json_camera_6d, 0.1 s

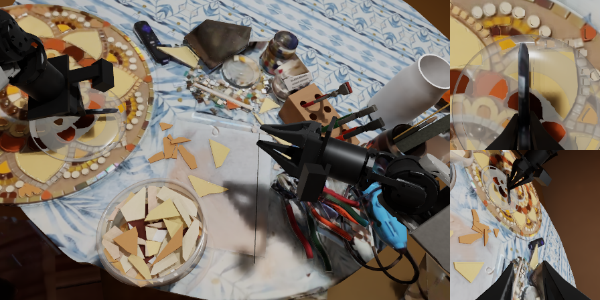R 64 -21 534, -91 -31 28, 16 -87 -47, 26. L -266 -73 627, 13 31 94, 16 93 -33, 11. Camera 629, 20 -41 -89
{"right": {"position": [0.064, -0.021, 0.534], "rotation": [-0.391, 0.382, -0.837, 0.156, -0.869, -0.469], "gripper": 0.026}, "left": {"position": [-0.266, -0.073, 0.627], "rotation": [0.979, -0.192, -0.074, 0.158, 0.932, -0.326], "gripper": 0.011}}

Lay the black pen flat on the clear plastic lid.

{"right": {"position": [0.064, -0.021, 0.534], "rotation": [-0.391, 0.382, -0.837, 0.155, -0.870, -0.469], "gripper": 0.026}, "left": {"position": [-0.276, -0.063, 0.637], "rotation": [0.977, -0.202, -0.071, 0.168, 0.929, -0.330], "gripper": 0.000}}
